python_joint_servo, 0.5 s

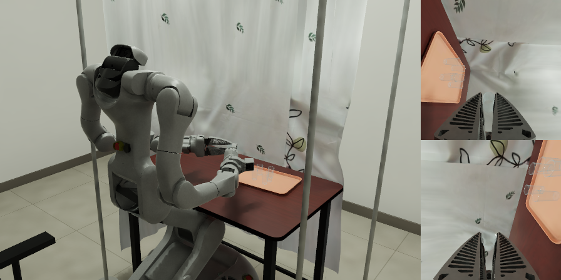R joints -106 -6 1 -105 91 -32 7, 540 -47 175, 84 54 -1, -1 -1 -100, 32. L joints 82 21 6 -79 -98 55 -16, 548 -7 175, 54 -84 0, 1 1 100, 27. Camera -930 -1144 890, 72 61 -34, 65 -76 0
right.servo_j([-1.851, -0.102, 0.024, -1.835, 1.595, -0.562, 0.130])
right.gripper.move(0.032)
left.servo_j([1.428, 0.362, 0.109, -1.384, -1.713, 0.954, -0.287])
left.gripper.move(0.027)

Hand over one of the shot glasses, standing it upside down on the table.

right.gripper.move(0.043)
left.gripper.move(0.024)
